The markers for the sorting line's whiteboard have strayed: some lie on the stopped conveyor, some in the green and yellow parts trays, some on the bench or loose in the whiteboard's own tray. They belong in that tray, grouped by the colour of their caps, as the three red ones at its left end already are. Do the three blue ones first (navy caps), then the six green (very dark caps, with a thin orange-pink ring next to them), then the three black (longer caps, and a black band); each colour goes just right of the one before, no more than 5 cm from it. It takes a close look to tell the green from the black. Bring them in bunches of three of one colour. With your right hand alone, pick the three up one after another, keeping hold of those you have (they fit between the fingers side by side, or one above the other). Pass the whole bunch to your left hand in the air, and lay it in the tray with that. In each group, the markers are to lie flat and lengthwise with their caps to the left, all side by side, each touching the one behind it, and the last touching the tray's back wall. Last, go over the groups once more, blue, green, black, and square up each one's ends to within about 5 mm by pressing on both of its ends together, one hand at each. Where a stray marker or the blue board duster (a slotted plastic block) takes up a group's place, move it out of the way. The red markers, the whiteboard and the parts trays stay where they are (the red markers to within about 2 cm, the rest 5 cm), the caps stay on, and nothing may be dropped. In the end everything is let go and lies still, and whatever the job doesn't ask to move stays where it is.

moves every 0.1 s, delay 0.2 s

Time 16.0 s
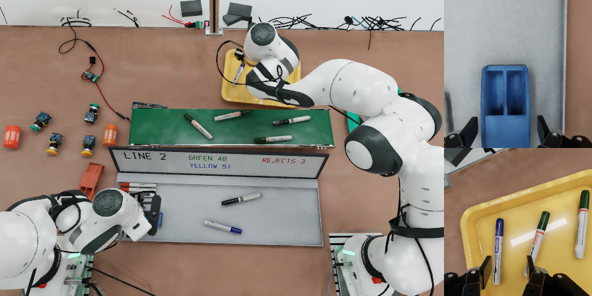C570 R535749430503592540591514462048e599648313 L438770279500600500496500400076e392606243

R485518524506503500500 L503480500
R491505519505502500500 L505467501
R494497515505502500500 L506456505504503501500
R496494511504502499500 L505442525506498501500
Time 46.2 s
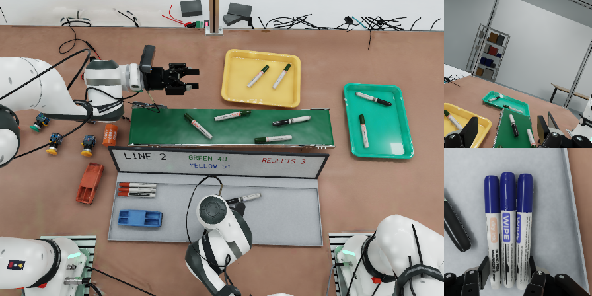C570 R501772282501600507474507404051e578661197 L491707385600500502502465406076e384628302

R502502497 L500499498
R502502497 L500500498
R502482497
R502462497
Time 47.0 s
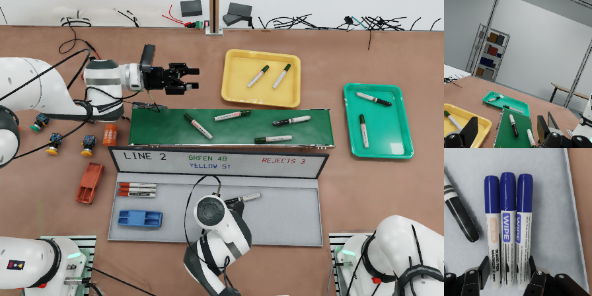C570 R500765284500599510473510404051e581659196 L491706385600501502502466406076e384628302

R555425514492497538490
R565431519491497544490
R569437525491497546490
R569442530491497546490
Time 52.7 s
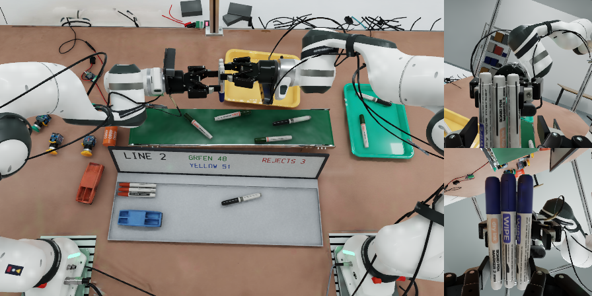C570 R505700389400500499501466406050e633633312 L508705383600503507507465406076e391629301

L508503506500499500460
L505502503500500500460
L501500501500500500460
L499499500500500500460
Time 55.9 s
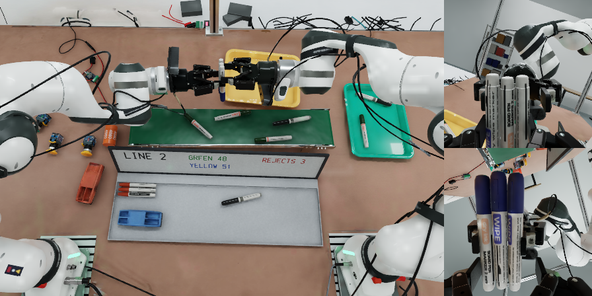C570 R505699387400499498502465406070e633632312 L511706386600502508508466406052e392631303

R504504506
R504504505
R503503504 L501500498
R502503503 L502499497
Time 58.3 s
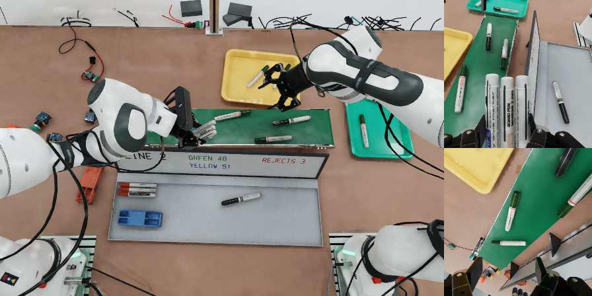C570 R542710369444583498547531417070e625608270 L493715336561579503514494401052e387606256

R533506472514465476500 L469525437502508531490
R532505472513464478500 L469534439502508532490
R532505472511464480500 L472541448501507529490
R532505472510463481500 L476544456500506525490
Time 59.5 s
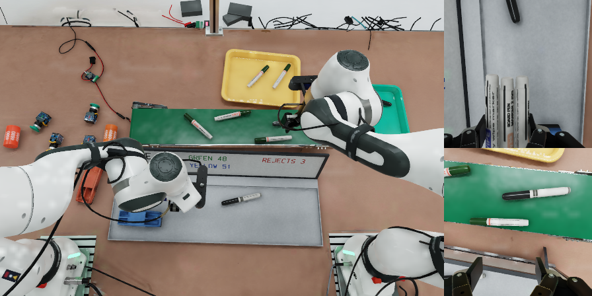C570 R571720345493600498599507516070e622606247 L473748297498600503496503400052e392607255

R521501483503475495500 L512510502498499498490
R516501487503480496500 L513500505
R510499493503486497500 L513497506
R505496499503491497500 L513497506
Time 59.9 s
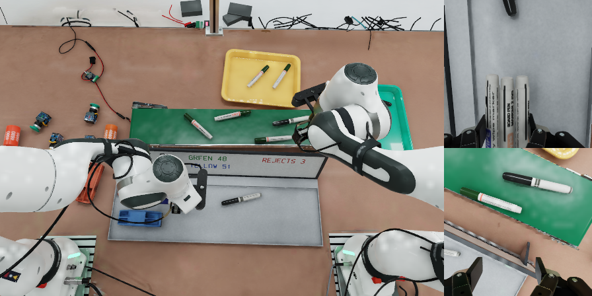C570 R579723339497600497590504542070e623606240 L473757296498600499497499400052e395610265

R501495503503494498500 L511498505
R499494504503496498500 L508500503
R499494504503496498500 L505502500
R499494504503497498500 L502503498
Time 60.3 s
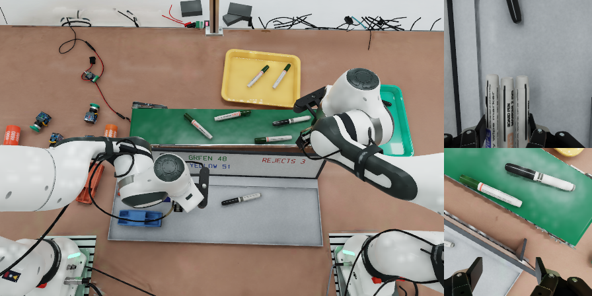C570 R581724337498600497587503548070e623606238 L475755298500600501497501400052e395610266

R499494503502497498500 L501503498
R499495502 L500502499
R499497502
R499498502
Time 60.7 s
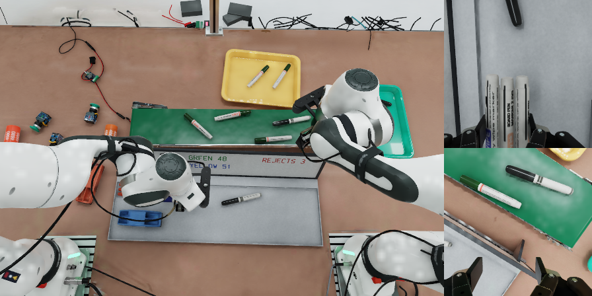C570 R581723337500600499586501551070e624606238 L477756298500600500497500400052e395610267

R499499502 L499498500
L499498500
R499499501 L499498500
L499498500
L499498500
L498498500
L498498500
L498498500
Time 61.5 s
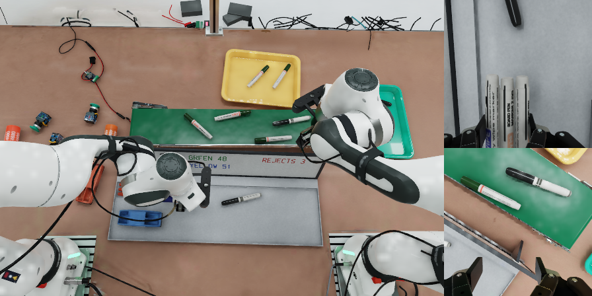C570 R581722338500600500585500552070e624606237 L477756298500600500497500400052e395611268

L499511503
L499524507
L500536507
L503545505
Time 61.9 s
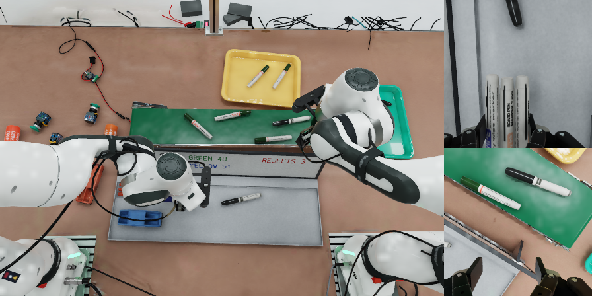C570 R581722338500600500586500551070e624606237 L476757298499600501497501400052e396611268

L506544501496500498490
L508539499496500498490
L508529498497500498490
L508520498
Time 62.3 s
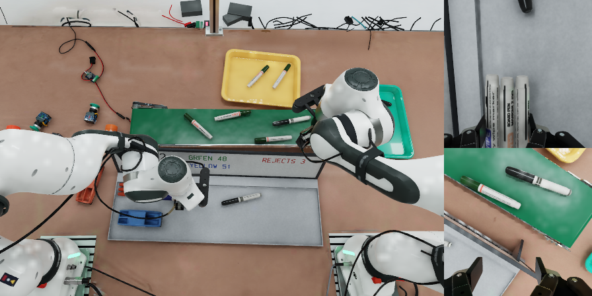C570 R581722338500600500586500551070e624606237 L475766301498600502497502400052e399614275

L507512498
L506508499
L505506499
L504506499
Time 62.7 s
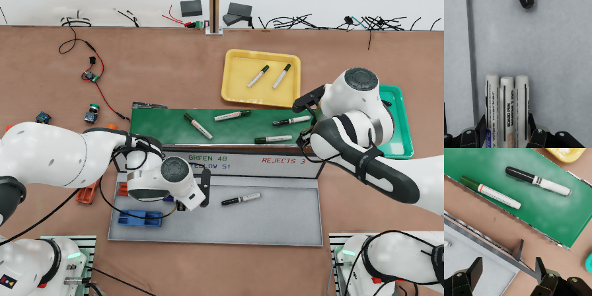C570 R581722338500600500586500551070e624606237 L476771301499600501497501400052e402618280

L503506499499500499514
L503506499499500499507
L503506499499500499507
L503505498
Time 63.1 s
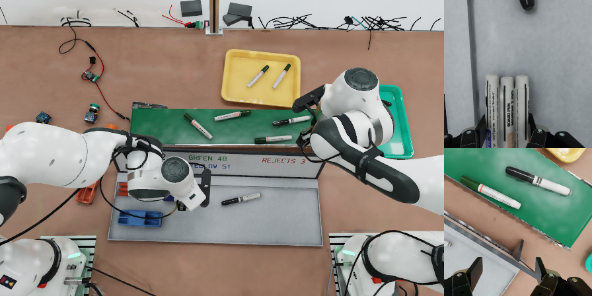C570 R581722338500600500586500551070e624606237 L476771301499600501497501400054e402618280

L502504498
L501502499
hold
hold
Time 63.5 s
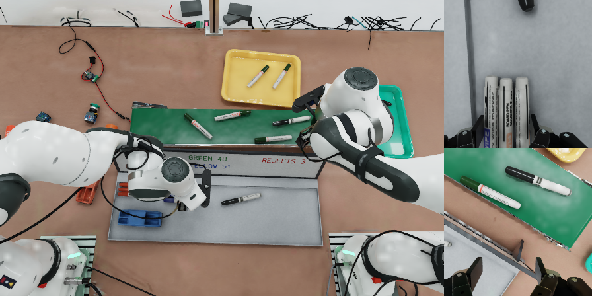C570 R580722338500600499586500551070e624606238 L477772300500600500497500400059e403619281

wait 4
L499489500
L499478500
L499472500
L496467500
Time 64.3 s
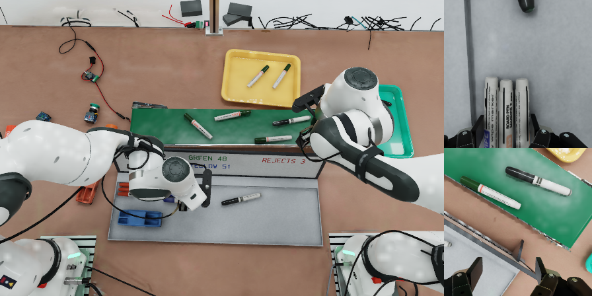C570 R580722338500600499586500551070e624606238 L477772300500600500497500400059e403619281

L488474485500501501460
L482482470500501502460
L477491460499501502460
L475495457499500502460
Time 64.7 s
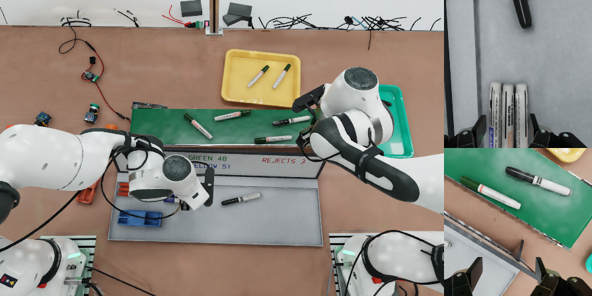C570 R580722338500600499586500551070e624606238 L480766299501600501497501400049e401616277

L479498470500499501475
L484501482501499500482
L487511492501499500494
L490521498
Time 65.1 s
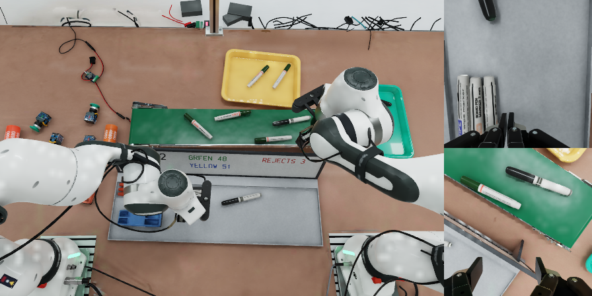C570 R580722338500600499586500551070e624606238 L476766289500600499496499400003e400614272

L491519500
L494516498
L496510496
L497505497
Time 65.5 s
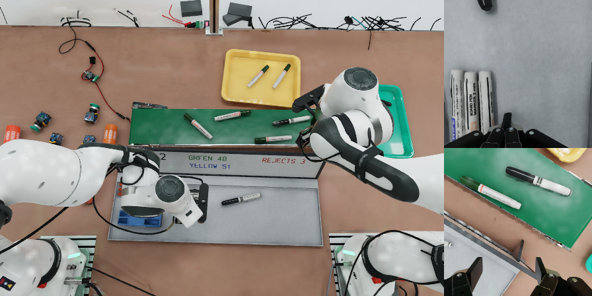C570 R580722338500600499586500551070e624606238 L474769289500600501496501400000e401614273

L499502504
L499501510
L499501514
L500501517
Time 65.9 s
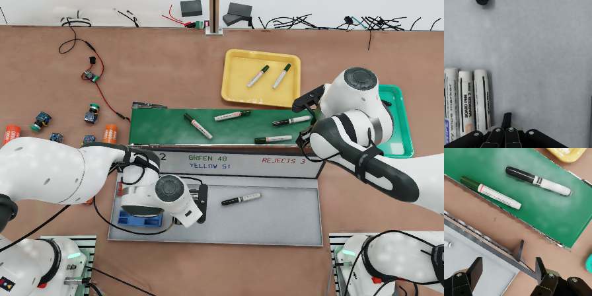C570 R580722338500600499586500551070e624606238 L474771288500600500497500400000e402615274

L501501517
L501501516
L501502514
L500503512e497505513
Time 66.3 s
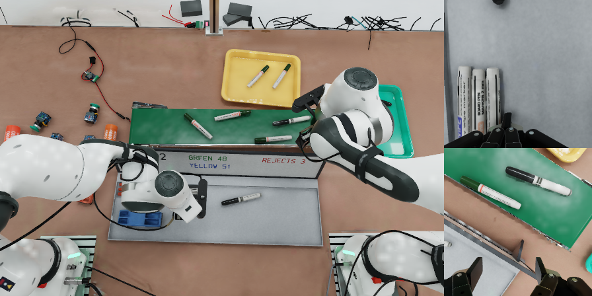C570 R580722338500600499586500551070e624606238 L474770292500600501498501400000e402615275

L499503509
L498503507
L498502504
L498502503
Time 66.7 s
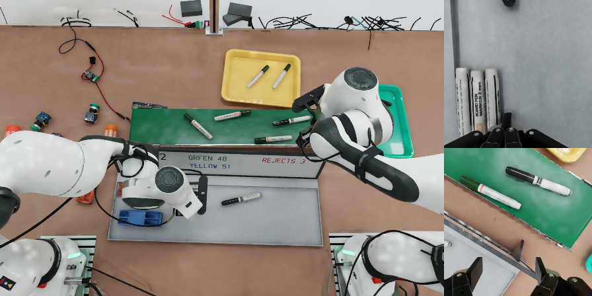C570 R580722338500600499586500551070e624606238 L474770295501600502498502400000e401616276

L498501504
L498501504
L498501504
L498501503
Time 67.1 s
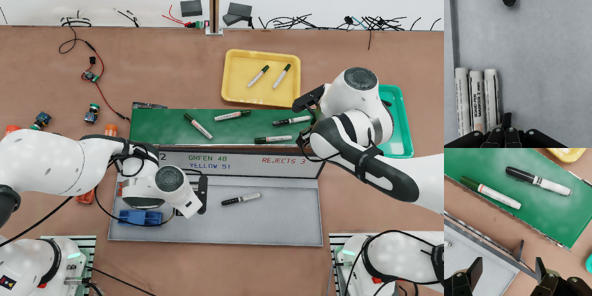C570 R580722338500600499586500551070e624606238 L474771295501600501498501400000e401616277

L499501503
L499501503
L499501503
L499501504
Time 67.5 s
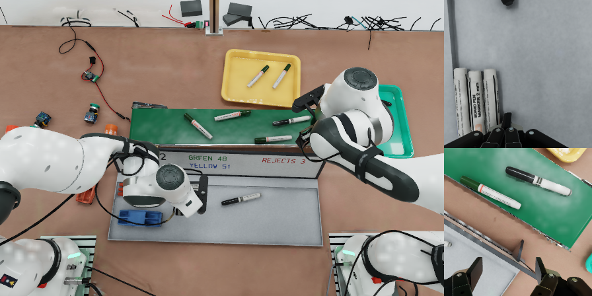C570 R580722338500600499586500551070e624606238 L474771295500600500496500400000e401616278

L499500504
L499500504
L499500504
L499496496
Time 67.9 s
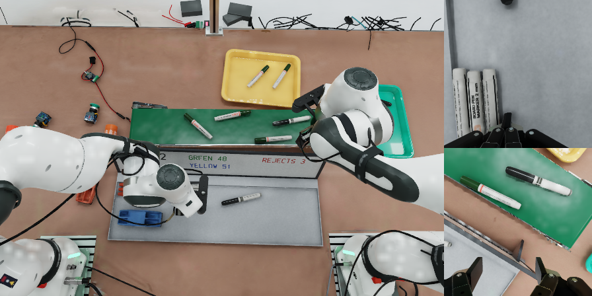C570 R580722338500600499586500551070e624606238 L474771295500600500496500400000e401616278

L499492488
R490500493500493500500 L499472488
R480500485501486499500 L499451489
R461504470500472497500 L496433499501498497500
R446507458500461496500 L491422510504497494500
R436509450500454495500 L482421524506496489500
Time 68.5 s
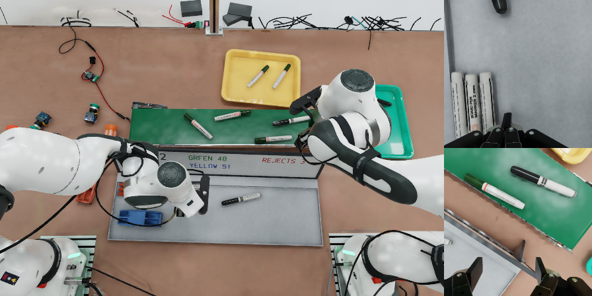C570 R578722336501600499582499557070e624606237 L476766293501600496496496400000e398614274

R433511448499451495500 L473424533507495485500
R433513449497450495478 L466427545507493479500
R432515451495450494478 L465427554506491474500
R430518452493450494479 L467443557503490470540
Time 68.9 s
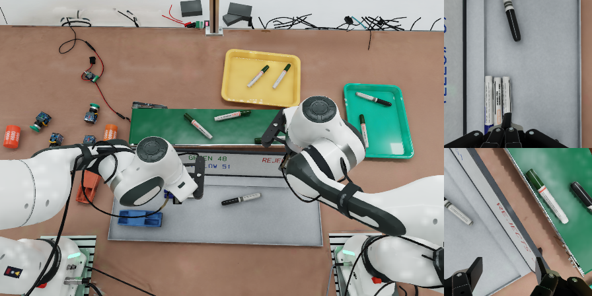C570 R561724321508600503550493586070e624607236 L476744301514599494499494400000e390607254

R427520451490451494495 L472459555501490468540
R436531457489458495500 L476475552498490468540
R446541463489465496500 L480484552496491468540
R465551476490478497500 L483487553494492468540
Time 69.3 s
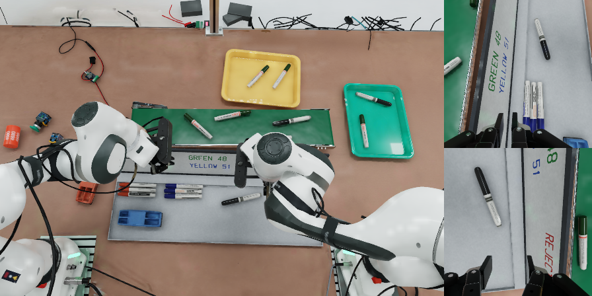C570 R543727307514599509503491600048e622606242 L467727322544590499506496400021e381605242

R477556486491488499500 L488486556494492467535
R486558491492495500500 L491484561493492466522
R490558492493499501500 L492484566493493466509
R492557493494500501500 L491484569492493466500
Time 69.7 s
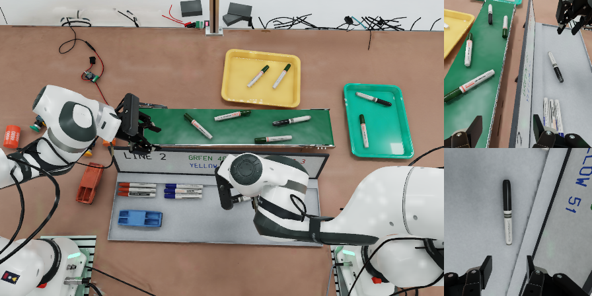C570 R534739301516598508479495598048e616607259 L458722339571570500510489401071e378605251

R493558492495501500500 L491485571492494466500
R494544491496501500500 L492486572491495466500
R494530490496501500500 L492487572491496466500
R494516492497500500500 L495488566492496469500
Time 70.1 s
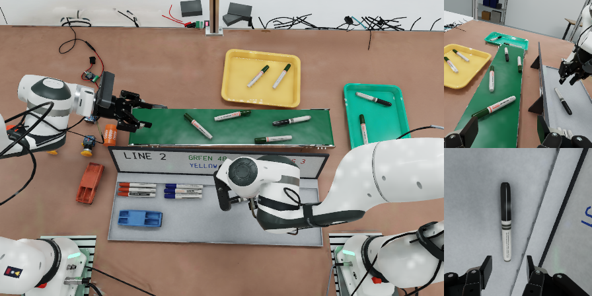C570 R533753301515599506478497597048e612611274 L452716358591542500510478403076e378608270

R494508494 L497489560492497473500
R495506495 L501487547494498479500
R496507495 L504484537495499483500
R497507495 L508485523496499489500
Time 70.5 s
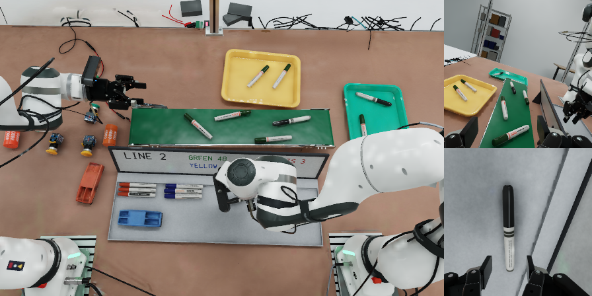C570 R532757300515599504478499598048e610614279 L446713376599512500504469405076e376618291

R498506496 L510487513497498494500
R499505498 L512489506497498497500
R499503500 L512489502497498497500
L512490501496498498500
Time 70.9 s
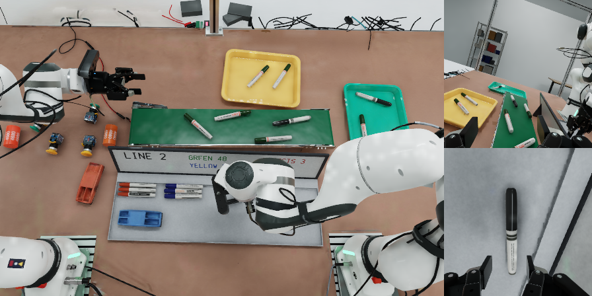C570 R532758299515599504478500597048e609614279 L444712383600502500500468405076e375624300

L512490501496498498500
L510493499497499499500
L507495498
L504497498
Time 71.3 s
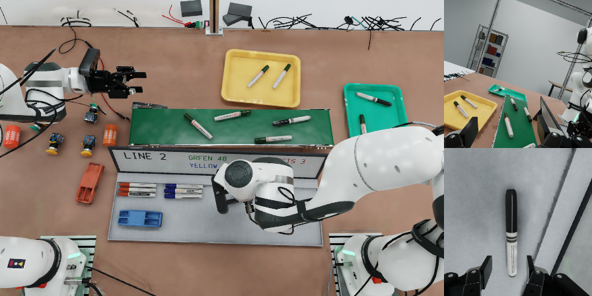C570 R532759299515599503478501598048e609615280 L446711384600500500500466406076e375624300

L501498499
hold
L498501499
L498502499
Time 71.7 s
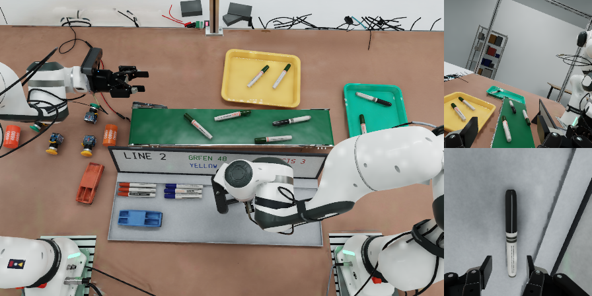C570 R531759299515599503478501598048e609615280 L448709384600499500500465406076e376624299

L499503498
L499502498
L500501498
hold
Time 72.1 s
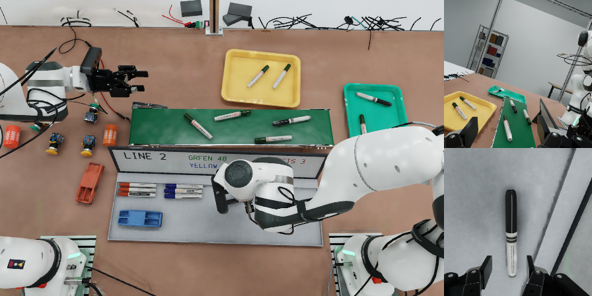C570 R531759299515599503478501598048e609615280 L447709384600500501501465406076e376624299

hold
hold
hold
hold
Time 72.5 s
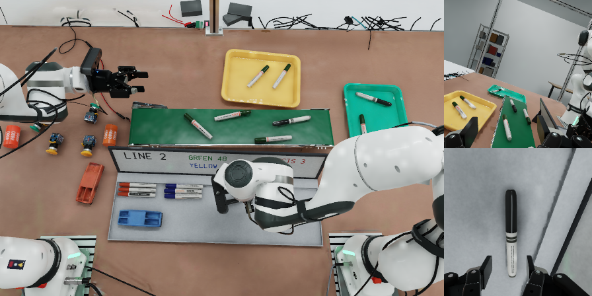C570 R531759299515599503478501598048e609615281 L447709383600501501501465406076e376624299

R496510499
R491522499
R489530497
R488536495
R489534496496501499500
R490530498496501499500
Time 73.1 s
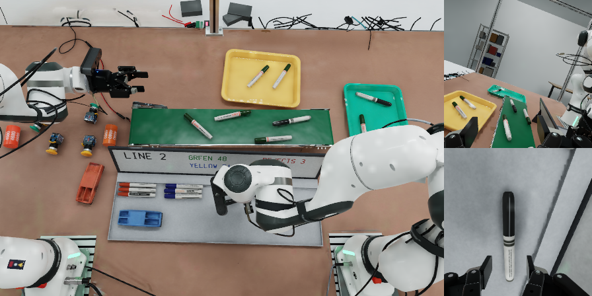C570 R531762299515599506477497597048e607616282 L447709383600501501501465406076e376624299

R492523500497501500500
R493517500
R495512500
R496509500
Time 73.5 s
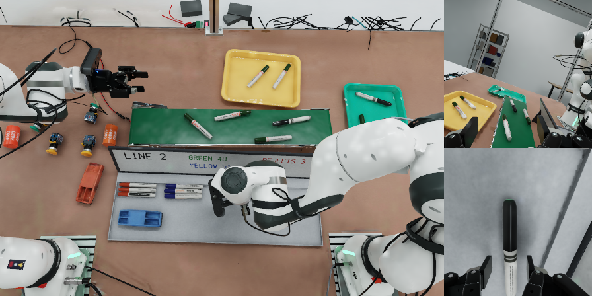C570 R529768298515599504478499597048e604620288 L447709383600501501501465406076e376624299

R496508500
R496508500
R496507500499500499460
R497506499499500499460
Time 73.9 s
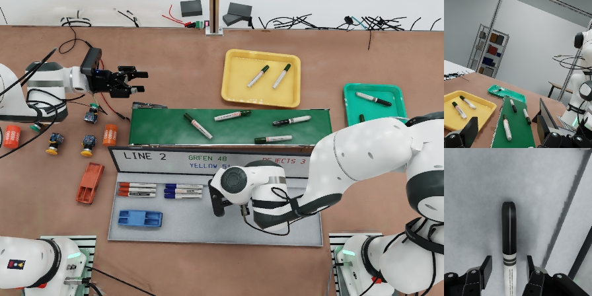C570 R529769298515599504478500597048e603621288 L447709383600501501501465406076e376624299

R498504500499500499460
R500502500500500499469
R502500501500500499482
R503500500500500499482
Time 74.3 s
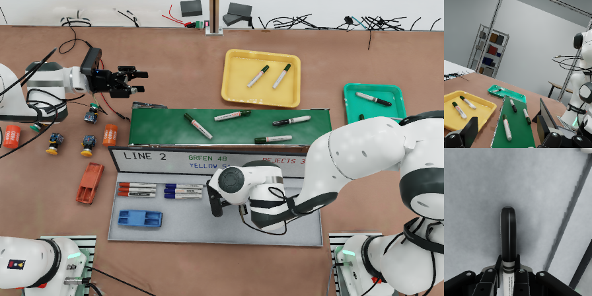C570 R527771298515599503478500598018e602623290 L447709383600501501501465406076e376624299

R503500500500500499482
R503500500
R503500500
R503500500
R502500500
R502469500
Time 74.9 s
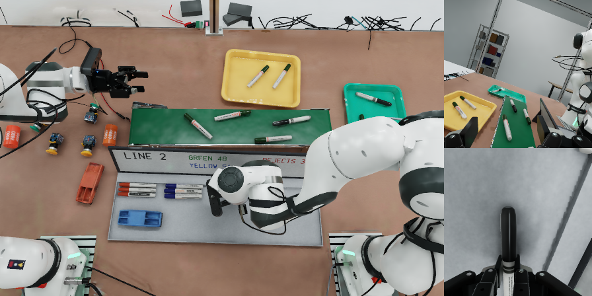C570 R527771298515599503478500598017e602623290 L447709383600501501501465406076e376624299

R502438499
R506408506500502501490
R513386517502504502490
R528386532505508502490
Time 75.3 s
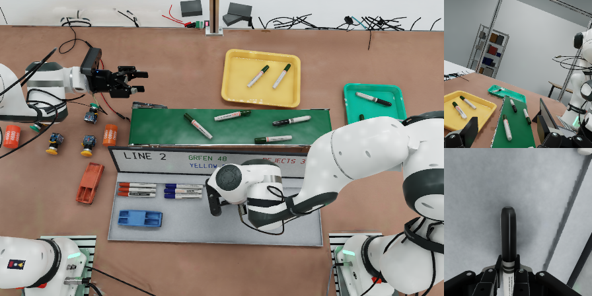C570 R527766297516599500480503598017e604620287 L447709383600501501501465406076e376624299

R539395541506512502490
R550429551506517502490
R556459557505521502490
R559484562503525503490
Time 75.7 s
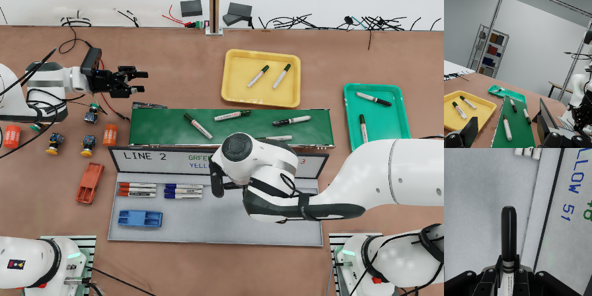C570 R530735306515599498491503600016e615609268 L447709383600501501501465406076e376624299

R560497562501526504490
R558500562500527504490
R554498562501528505490
R549497561502529505490
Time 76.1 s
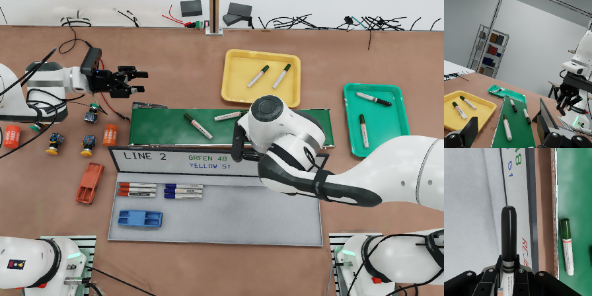C570 R547728325515599498516500599016e620607260 L447709383600501501501465406076e376624299

R545498560502530505490
R542498562501530505490
R540498565501529505490
R540505569500529504490
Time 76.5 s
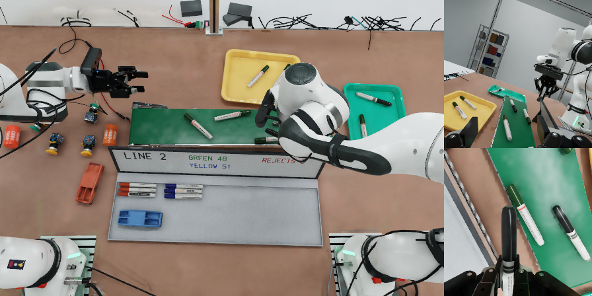C570 R564728344512599495543499590016e622607264 L447709383600501501501465406076e376624299

R541511571500529503490
R542516571499529502490
R542518571499528502490
R542518572499528502490
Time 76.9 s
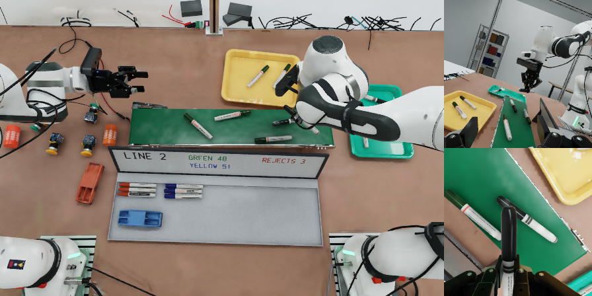C570 R579729363509599493568500573016e626609275 L447709383600501501501465406076e376624299

R542516572499528502490
R543514572499529501490
R543513573498529501490
R543513574498528501490
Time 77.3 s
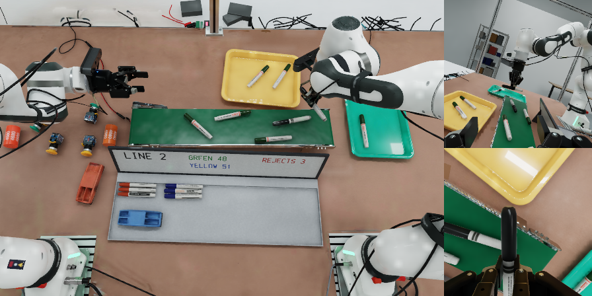C570 R593736382506599489587501550016e630616291 L447709383600501501501465406076e376624299

R543513575499528500490
R539513570499525500490
R534513563499523500490
R524518552500518501490
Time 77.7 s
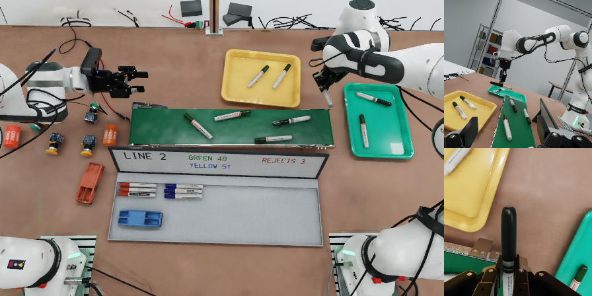C570 R608742401503599485597500522016e634626305 L447709383600501501501465406076e376624299

R517523543500514501490
R507526530501508501490
R501528520501504501490
R498527514
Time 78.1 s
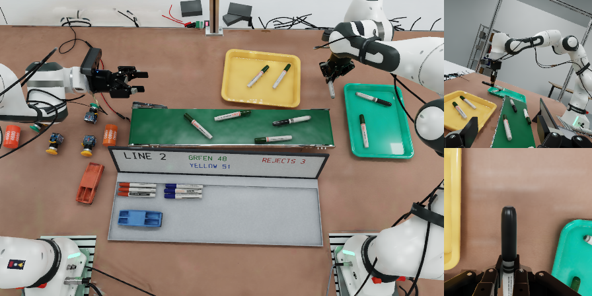C570 R617751414501598483600499504016e637638316 L447710383600501501501465406076e376624299

R496526513503501501490
R497515514504501501490
R498504514504500501490
R499495514504500501490
